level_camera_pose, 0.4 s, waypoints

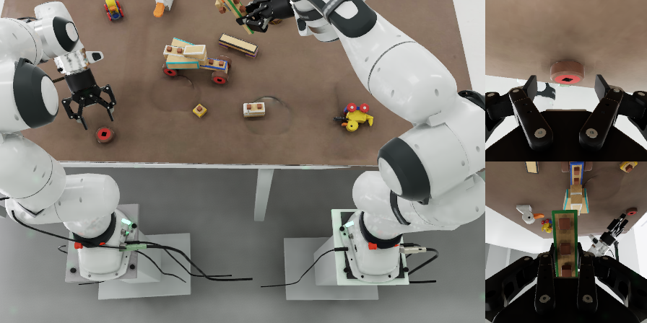R -1 884 759, -77 60 21, -26 1 -97, 32. L -428 1117 558, 25 71 -66, 94 0 35, 75. Camera 1153, 0 93 36, 100 0 0
R500721440423560521474501403032 L393779390525571434594500535075

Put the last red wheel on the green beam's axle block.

R500721440423560521474501403000 L395784384525571434594500535076
